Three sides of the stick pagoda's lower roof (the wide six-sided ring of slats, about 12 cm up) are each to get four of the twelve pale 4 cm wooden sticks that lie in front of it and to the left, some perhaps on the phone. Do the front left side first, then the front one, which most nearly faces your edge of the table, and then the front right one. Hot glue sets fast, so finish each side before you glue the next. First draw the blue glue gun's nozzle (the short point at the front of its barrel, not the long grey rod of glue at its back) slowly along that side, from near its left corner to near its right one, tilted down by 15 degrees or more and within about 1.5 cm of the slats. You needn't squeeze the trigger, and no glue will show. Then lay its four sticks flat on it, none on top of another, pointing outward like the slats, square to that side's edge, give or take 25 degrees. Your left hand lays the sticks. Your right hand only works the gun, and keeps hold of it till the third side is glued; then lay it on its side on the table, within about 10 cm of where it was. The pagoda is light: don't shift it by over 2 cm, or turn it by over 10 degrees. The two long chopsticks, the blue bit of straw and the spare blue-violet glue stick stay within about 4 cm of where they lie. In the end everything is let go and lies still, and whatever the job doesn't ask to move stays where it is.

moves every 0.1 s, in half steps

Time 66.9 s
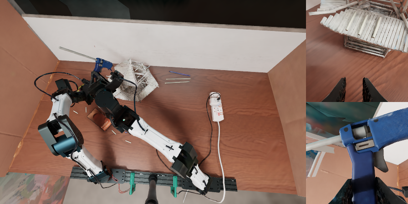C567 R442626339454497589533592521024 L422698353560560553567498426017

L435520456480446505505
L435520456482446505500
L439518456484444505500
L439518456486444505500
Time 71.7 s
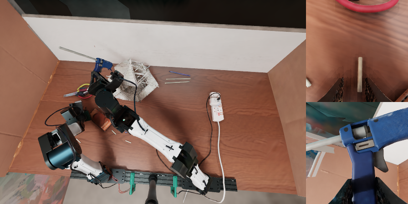C567 R442626339454497589533592521024 L391727334483571568597500524020

L503510514
L505508514
L505508514
L505506514
L505508514
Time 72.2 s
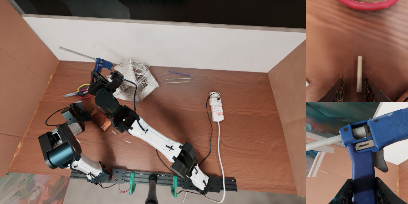C567 R442626339454497589533592521024 L391727334483571568597500524020

L503502514500502500495
L501498510500502500495
L500498506500502500493
L500496504500500500493
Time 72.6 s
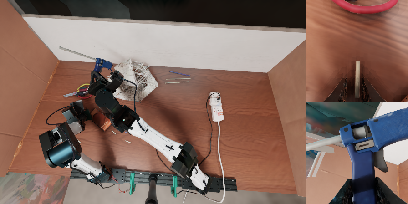C567 R442626339454497589533592521024 L391727335483571568597500523012

L500496504500500500495
L500498504500500500495
L498496502500500500495
L498496502
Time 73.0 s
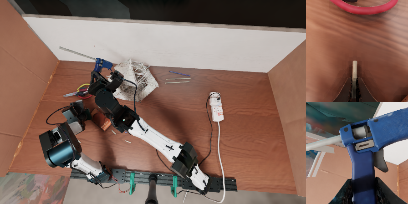C567 R442626339454497589533592521024 L391727335483571568597500523003

L498488504502500502500
L496480506504500504500
L497468508508500505500
L495454510511502507506
L499438514510506505500
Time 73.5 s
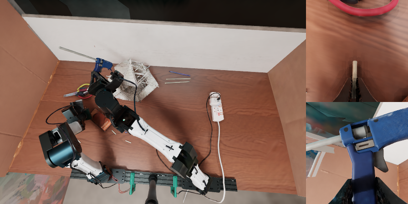C567 R442626339454497589533592521024 L391726336483571568597501523003

L503424518508512505500
L518418527506528506500
L533418536506542506500
L545424541508554505500
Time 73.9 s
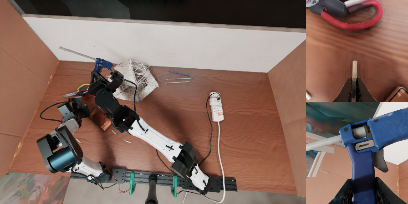C567 R442626339454497589533592521024 L393719338491573567599500513003

L553428542510560505500
L561428540510562505500
L565428540512564503500
L567430538514564503500
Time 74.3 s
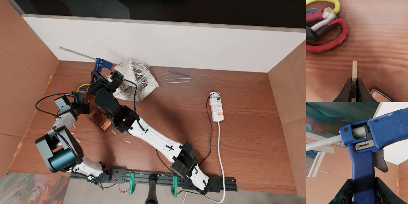C567 R442626339454497589533592521024 L401711343511574566599498486003

L567434538514564501500
L570442531514564499500
L572450529514564497500
L574454525516564495500
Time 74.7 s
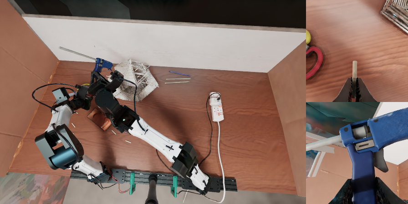C567 R442626339454497589533592521024 L409704346529573562592496461003

L574454525518564495500
L576452525520562495500
L578452525522562493500
L578452523524560492500
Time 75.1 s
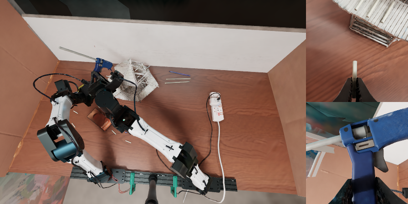C567 R442626339454497589533592521024 L421697350551570550575494434003

L578454521525560490500
L575460517525558490500
L569466515525552488500
L557472512525542490500
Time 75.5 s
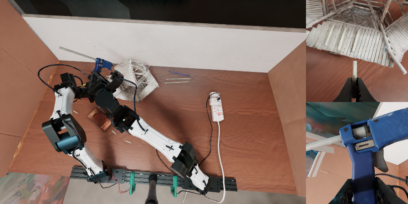C567 R442626339454497589533592521024 L432693352566565539554496416003

L545484511521532491500
L539492509515524491500
L535498508511518491500
L530500506507514491500
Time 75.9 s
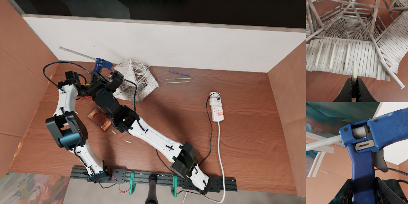C567 R442626339454497589533592521024 L437693354570562535544500410003

L526498504507512491500
L524498504507512491500
L524500504505510490500
L524500504505510490500
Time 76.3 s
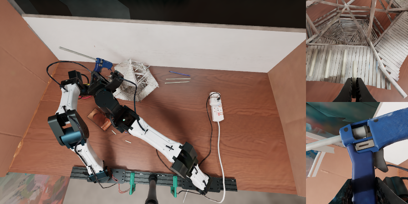C567 R442626339454497589533592521024 L439694355572561532541500409003

L520498503503508492500
L514494501503506492500
L510490501505506492500
L508492501505504492500
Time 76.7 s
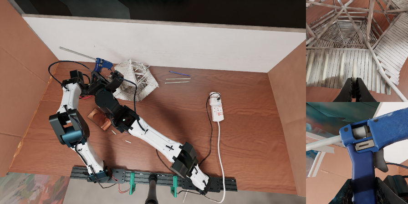C567 R442626339454497589533592521024 L441695355573561531539500408003

L508494499503504492500
L508494499503504492500
L506496500504502494500
L502496500
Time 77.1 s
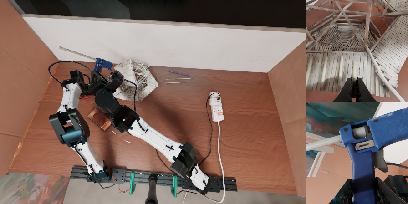C567 R442626339454497589533592521024 L441694355575558531538500407003

L502496500
hold
hold
hold
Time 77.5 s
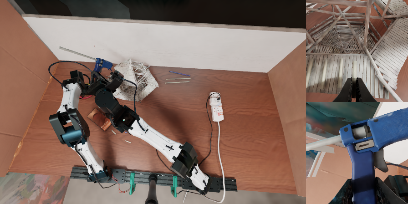C567 R442626339454497589533592521024 L442694355576557531538500407003

hold
L504504502
L510508503500502502500
L514510505
L518512505498504502500
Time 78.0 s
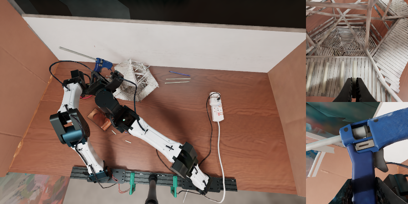C567 R442626339454497589533592521024 L443694356576557531536502407003

L512516503
L506520502494500500500
L502522502494500500500
L500524502494500500500
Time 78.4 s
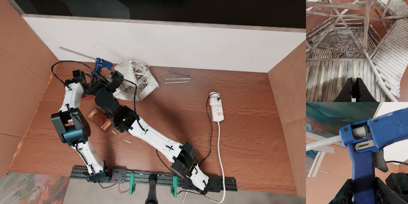C567 R442626339454497589533592521024 L444695356577557530536501407003

L500522502
L500516502
L500512502496500500514
L500510502496500502510
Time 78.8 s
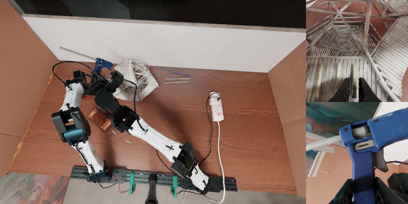C567 R442626339454497589533592521024 L444696356577557529536500407012

L500510502
L500504502
hold
hold
